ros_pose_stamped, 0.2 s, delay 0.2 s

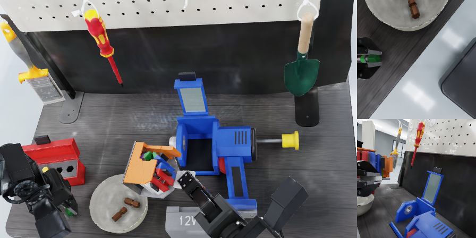R 430 -49 165, 72 67 -17, 1 -27 -96, 7. L 410 242 27, -1 -3 -100, -65 76 -1, 13. Camera 154 -200 856, 49 23 -84, 12 -97 -19
right_pose: {position: {x: 0.4297, y: -0.0486, z: 0.1651}, orientation: {x: -0.730, y: 0.233, z: -0.317, w: 0.559}}
right_gripper: {position: 0.0072}
left_pose: {position: {x: 0.4097, y: 0.2423, z: 0.0272}, orientation: {x: 0.346, y: -0.938, z: 0.011, w: 0.012}}
left_gripper: {position: 0.0131}

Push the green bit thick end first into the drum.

right_pose: {position: {x: 0.4297, y: -0.0485, z: 0.1652}, orientation: {x: -0.730, y: 0.233, z: -0.317, w: 0.559}}
right_gripper: {position: 0.0000}
left_pose: {position: {x: 0.4073, y: 0.2425, z: 0.0191}, orientation: {x: 0.346, y: -0.938, z: 0.013, w: 0.031}}
left_gripper: {position: 0.0061}
